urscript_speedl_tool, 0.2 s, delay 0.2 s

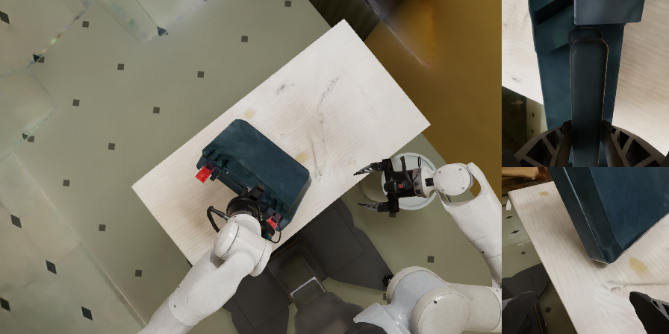R 312 1129 0, -78 62 -11, -14 0 99, 82. L -22 1022 -10, -1 91 41, -56 33 -76, 20. Camera 1272, 0 100 6, 100 0 0

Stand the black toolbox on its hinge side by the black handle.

speedl(in_tool([0.000, 0.000, 0.000, 0.00, 0.00, 0.00]), a=5) # right
rq_move(1) # right
speedl(in_tool([-0.001, -0.119, -0.007, -0.24, -0.02, 0.04]), a=5) # left
rq_move(255) # left
